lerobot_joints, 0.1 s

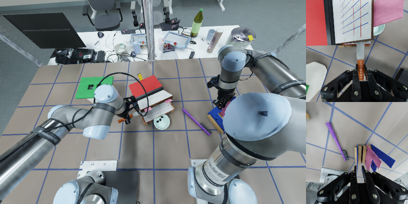R joints 76 -61 81 84 108 142, 415 -428 198, -32 -24 -92, 45 -89 8, 21. L joints -103 -85 -121 -63 89 54, 376 148 173, 1 -2 -100, -91 -41 0, 21. Camera 181 -34 810, 42 3 -91, -2 -100 -5
{"right_j1.pos": 75.7, "right_j2.pos": -60.9, "right_j3.pos": 80.7, "right_j4.pos": 83.6, "right_j5.pos": 108.2, "right_j6.pos": 142.0, "right_grip.pos": 24, "left_j1.pos": -102.9, "left_j2.pos": -85.1, "left_j3.pos": -121.4, "left_j4.pos": -62.7, "left_j5.pos": 88.9, "left_j6.pos": 53.6, "left_grip.pos": 23}

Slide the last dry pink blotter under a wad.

{"right_j1.pos": 73.6, "right_j2.pos": -60.5, "right_j3.pos": 76.8, "right_j4.pos": 86.9, "right_j5.pos": 108.0, "right_j6.pos": 139.6, "right_grip.pos": 25, "left_j1.pos": -102.9, "left_j2.pos": -85.1, "left_j3.pos": -121.4, "left_j4.pos": -62.7, "left_j5.pos": 88.9, "left_j6.pos": 53.6, "left_grip.pos": 0}
